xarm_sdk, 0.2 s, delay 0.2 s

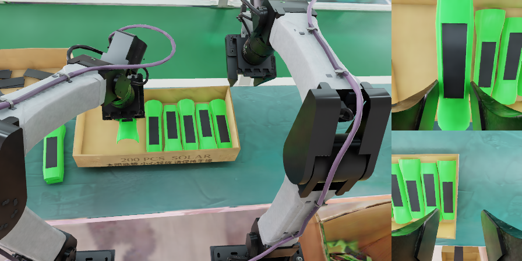R 385 -193 188, 46 2 -89, 5 -100 0, 57. L 329 88 118, 53 -2 -85, 4 -100 4, 40. Camera -124 3 718, 56 -11 -82, -6 -99 9
right.set_servo_cartesian([385.4, -193.0, 188.4, -179.8, -27.2, 2.6])
right.set_gripper_position(559)
left.set_servo_cartesian([329.1, 88.5, 118.3, 177.2, -32.0, 3.5])
left.set_gripper_position(391)

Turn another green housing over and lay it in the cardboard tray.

right.set_servo_cartesian([385.7, -195.2, 187.5, -179.7, -27.0, 1.9])
right.set_gripper_position(570)
left.set_servo_cartesian([328.8, 86.8, 111.2, 178.2, -31.6, 3.2])
left.set_gripper_position(271)
